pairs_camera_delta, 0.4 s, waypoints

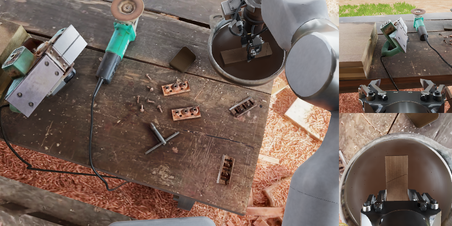R 238 -184 952, 9 39 92, -23 -89 39, 46. L -484 137 721, 27 -47 84, 94 32 -12, 88. Camera 861, 0 -40 -92

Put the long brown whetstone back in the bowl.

R: position x=+0 y=-2 z=+9 rotation rx=+0.6 ry=-0.2 rz=+0.1 grip=-14
